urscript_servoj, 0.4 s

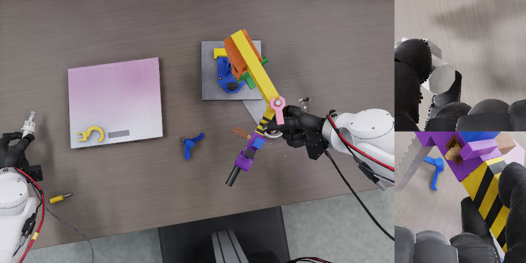R joints -2 -22 -26 -109 106 27 -5, 405 -115 222, 37 93 0, -5 2 100, 23, tips 11 -124 195, 14 -161 190, -3 -123 118, 10 -123 107, 23 -120 99. L joints 30 -23 20 -70 -85 3 21, 501 498 59, 76 -51 -40, 11 70 -70, 17, tips -17 127 194, -18 153 192, -27 122 116, -12 121 111, 6 120 104. Camera 347 50 1167, 8 -1 -100, -16 -99 0
servoj([-0.0366, -0.3902, -0.4526, -1.9107, 1.8565, 0.4796, -0.0851]) # right
rq_move(191) # right
set_thumb([0.011, -0.124, 0.195]) # right
set_index([0.014, -0.161, 0.190]) # right
set_middle([-0.003, -0.123, 0.118]) # right
set_ring([0.010, -0.123, 0.107]) # right
set_little([0.023, -0.120, 0.099]) # right
servoj([0.5259, -0.3989, 0.3436, -1.2291, -1.4833, 0.0491, 0.3650]) # left
rq_move(207) # left
set_thumb([-0.017, 0.127, 0.194]) # left
set_index([-0.018, 0.153, 0.192]) # left
set_middle([-0.027, 0.122, 0.116]) # left
set_ring([-0.012, 0.121, 0.111]) # left
set_little([0.006, 0.120, 0.104]) # left

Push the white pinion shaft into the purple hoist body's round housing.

servoj([-0.0199, -0.4022, -0.4610, -1.7834, 1.7203, 0.5388, 0.1384]) # right
rq_move(255) # right
set_little([0.024, -0.120, 0.099]) # right
rq_move(255) # left
